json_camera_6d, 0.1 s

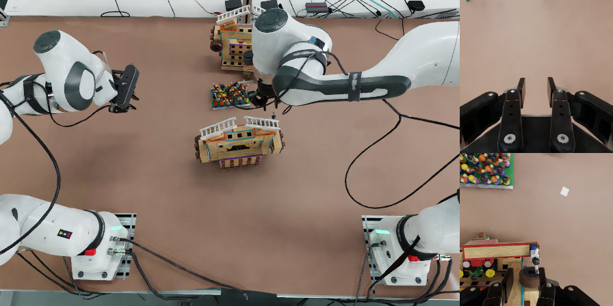R 133 -156 909, 12 34 93, 98 -19 -6, 35. L -330 -172 945, 22 22 95, -26 95 -16, 31. Camera 1044, -1 -33 -95
{"right": {"position": [0.133, -0.156, 0.909], "rotation": [-0.155, -0.921, 0.357, 0.980, -0.189, -0.062], "gripper": 0.035}, "left": {"position": [-0.330, -0.172, 0.945], "rotation": [0.941, 0.208, -0.266, -0.256, 0.953, -0.161], "gripper": 0.031}}

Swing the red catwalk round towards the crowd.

{"right": {"position": [0.068, -0.128, 0.937], "rotation": [-0.032, -0.843, 0.536, 0.965, -0.166, -0.203], "gripper": 0.035}, "left": {"position": [-0.330, -0.173, 0.945], "rotation": [0.941, 0.208, -0.266, -0.256, 0.953, -0.161], "gripper": 0.031}}
